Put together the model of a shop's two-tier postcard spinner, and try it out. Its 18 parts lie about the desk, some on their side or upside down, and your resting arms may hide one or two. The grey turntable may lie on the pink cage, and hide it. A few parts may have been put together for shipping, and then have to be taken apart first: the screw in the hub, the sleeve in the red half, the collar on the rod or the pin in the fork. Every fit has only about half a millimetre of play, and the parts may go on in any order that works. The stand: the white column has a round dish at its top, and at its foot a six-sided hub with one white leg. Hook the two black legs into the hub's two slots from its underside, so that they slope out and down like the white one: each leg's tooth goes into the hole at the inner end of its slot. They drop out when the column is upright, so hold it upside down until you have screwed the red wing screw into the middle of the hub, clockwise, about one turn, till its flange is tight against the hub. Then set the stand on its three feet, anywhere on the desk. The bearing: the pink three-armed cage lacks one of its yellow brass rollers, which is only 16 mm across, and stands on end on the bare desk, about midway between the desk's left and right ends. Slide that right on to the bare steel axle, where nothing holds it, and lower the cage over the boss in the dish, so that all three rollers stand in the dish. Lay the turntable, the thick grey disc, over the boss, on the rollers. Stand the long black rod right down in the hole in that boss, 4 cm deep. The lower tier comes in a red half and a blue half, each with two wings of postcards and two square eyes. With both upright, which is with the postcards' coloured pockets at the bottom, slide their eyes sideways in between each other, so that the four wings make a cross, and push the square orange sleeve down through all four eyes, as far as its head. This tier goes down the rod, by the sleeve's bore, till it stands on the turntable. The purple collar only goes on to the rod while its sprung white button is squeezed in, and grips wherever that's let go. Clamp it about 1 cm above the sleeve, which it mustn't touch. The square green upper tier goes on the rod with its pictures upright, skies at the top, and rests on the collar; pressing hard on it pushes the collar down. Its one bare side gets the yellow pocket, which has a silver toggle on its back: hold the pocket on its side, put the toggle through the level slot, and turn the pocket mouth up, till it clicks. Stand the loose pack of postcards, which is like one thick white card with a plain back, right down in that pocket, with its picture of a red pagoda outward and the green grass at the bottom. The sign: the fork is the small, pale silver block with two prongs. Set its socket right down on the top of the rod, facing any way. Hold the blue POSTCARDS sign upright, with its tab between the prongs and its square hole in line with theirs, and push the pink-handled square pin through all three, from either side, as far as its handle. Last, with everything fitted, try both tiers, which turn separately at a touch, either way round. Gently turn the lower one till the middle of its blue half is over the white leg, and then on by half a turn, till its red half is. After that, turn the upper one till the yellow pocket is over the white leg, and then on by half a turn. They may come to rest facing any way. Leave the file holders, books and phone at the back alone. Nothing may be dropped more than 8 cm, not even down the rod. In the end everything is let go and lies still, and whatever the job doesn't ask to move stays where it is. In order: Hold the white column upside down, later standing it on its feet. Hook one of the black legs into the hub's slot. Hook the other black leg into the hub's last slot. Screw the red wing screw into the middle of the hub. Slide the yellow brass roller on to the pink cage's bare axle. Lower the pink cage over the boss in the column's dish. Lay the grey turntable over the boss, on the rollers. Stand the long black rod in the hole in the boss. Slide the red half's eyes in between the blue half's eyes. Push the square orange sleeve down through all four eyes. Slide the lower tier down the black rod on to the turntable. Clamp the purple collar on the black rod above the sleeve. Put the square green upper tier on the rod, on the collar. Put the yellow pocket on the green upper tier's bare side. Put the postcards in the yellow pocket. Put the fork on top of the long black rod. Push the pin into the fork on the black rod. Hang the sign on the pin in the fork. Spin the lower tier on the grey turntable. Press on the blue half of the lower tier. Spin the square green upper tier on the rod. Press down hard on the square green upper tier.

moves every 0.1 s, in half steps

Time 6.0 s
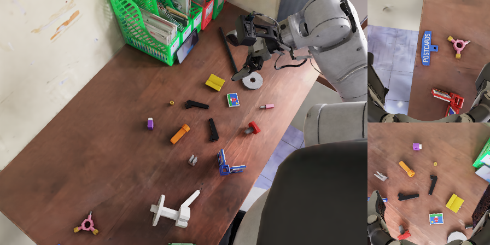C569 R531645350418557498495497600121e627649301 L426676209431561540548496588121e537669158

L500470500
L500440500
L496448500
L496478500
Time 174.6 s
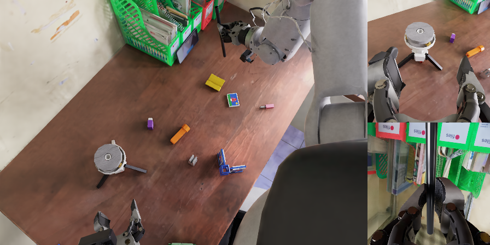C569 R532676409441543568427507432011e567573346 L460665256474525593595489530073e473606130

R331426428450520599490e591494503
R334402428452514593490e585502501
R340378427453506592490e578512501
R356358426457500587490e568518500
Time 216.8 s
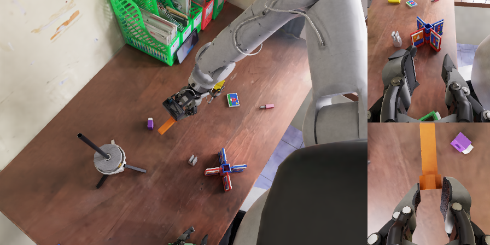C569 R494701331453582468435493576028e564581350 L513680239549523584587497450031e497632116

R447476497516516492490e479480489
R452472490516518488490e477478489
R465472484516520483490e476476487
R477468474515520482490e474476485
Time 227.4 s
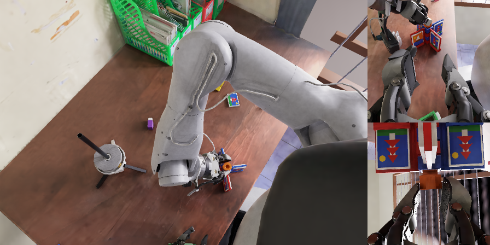C569 R539704286569572512487497599028e513592317 L513680239549523584587497450031e497632116

R499512503
R499510503
R500506500
R500504500
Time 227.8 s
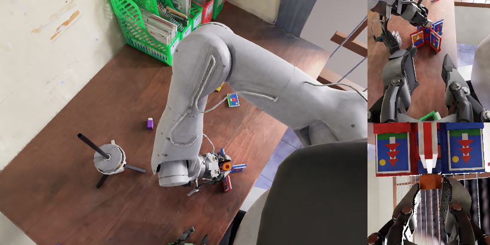C569 R539706287569572511487497599028e513593317 L513680239549523584587497450031e497632116

R499504503
hold
R500502500500500500519
R500502500500500500519
R500502500500500500516
hold
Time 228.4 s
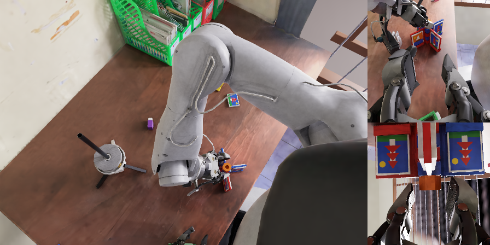C569 R539706287569572512487497599045e513593317 L513680239549523584587497450031e497632116

hold
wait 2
R480478498
R459456495
R441446492
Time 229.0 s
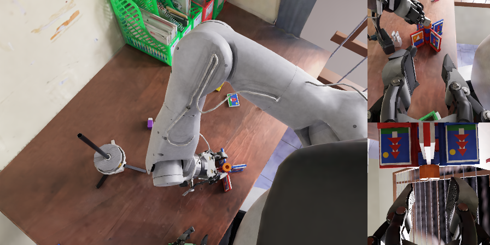C569 R535701286570571512487497599045e513590316 L513680239549523584587497450031e497632116

R440446490
R462468495
R485490498
hold
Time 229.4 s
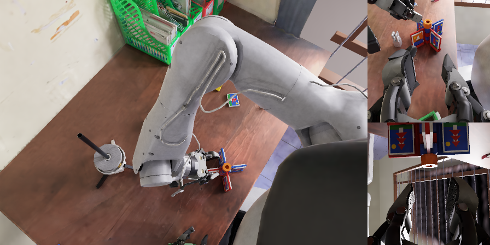C569 R528696285569572512487497599045e513586314 L513680239549523584587497450031e497633117

hold
L482490513504494502500e501504502
L432464546515478505500e502516511
L368426583531456509500e502532522
L315390593544440511500e504544530
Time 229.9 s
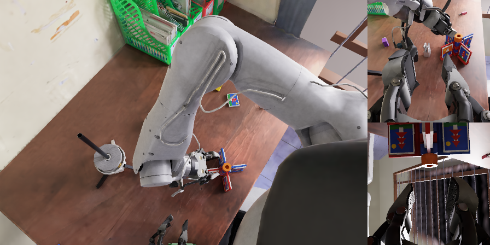C569 R528696285569572512487497599045e513586314 L494670251529511595595507471031e498636119

L283364575549430507500e510550536
L273356536550426505500e515550536
L287366497546430502500e516546534
L328398472535442500500e515536528
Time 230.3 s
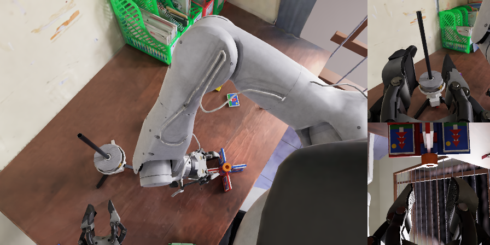C569 R528696285569572512487497599045e513586314 L451643256479479596596512524031e500645125

L391438471522462498500e512524519
L457476484511486498500e505510509
L491496496
hold
